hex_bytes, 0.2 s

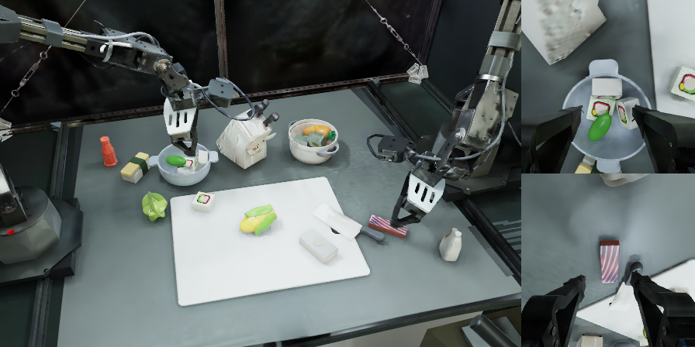R 273 657 634, -35 92 16, -47 -3 -88, 52. L -150 605 792, 19 97 16, 7 15 -99, 47. Camera 708, 0 66 75, 100 0 0

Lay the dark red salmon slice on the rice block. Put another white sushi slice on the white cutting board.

814804821800800800308800804845805816818445
